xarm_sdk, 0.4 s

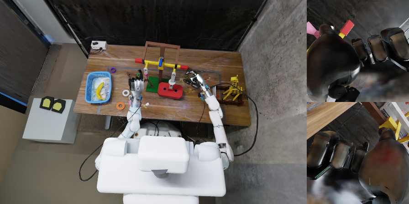R 553 -170 243, 22 97 -14, -98 21 -5, 36, tips -29 -138 240, -28 -185 241, -7 -144 142, 13 -145 137, 32 -150 128. L 512 167 314, 92 21 -34, 34 4 94, 53, tips -38 137 234, -39 202 235, -12 152 144, 5 158 133, 24 163 123. Camera -47 28 1254, 36 2 -93, 6 -100 0
right.set_servo_cartesian([553.4, -170.2, 243.2, -159.8, 81.5, -82.2])
right.set_gripper_position(321)
right.move_thumb(-29.2, -138.1, 239.8)
right.move_index(-27.8, -185.1, 241.3)
right.move_middle(-7.4, -143.9, 141.8)
right.move_ring(12.7, -145.4, 137.0)
right.move_little(32.0, -150.1, 128.3)
left.set_servo_cartesian([512.2, 166.6, 314.5, 109.8, -1.9, 102.1])
left.set_gripper_position(478)
left.move_thumb(-38.2, 137.4, 234.1)
left.move_index(-38.7, 201.9, 234.9)
left.move_middle(-12.2, 152.4, 144.0)
left.move_ring(5.4, 158.3, 132.9)
left.move_little(23.9, 162.6, 123.2)

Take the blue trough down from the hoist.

right.set_servo_cartesian([533.3, -140.6, 188.3, -168.9, 69.9, -93.6])
right.set_gripper_position(309)
left.set_servo_cartesian([509.8, 228.0, 287.0, 119.3, -0.6, 110.3])
left.set_gripper_position(502)
left.move_thumb(-38.1, 137.7, 234.1)
left.move_index(-38.5, 201.5, 234.8)
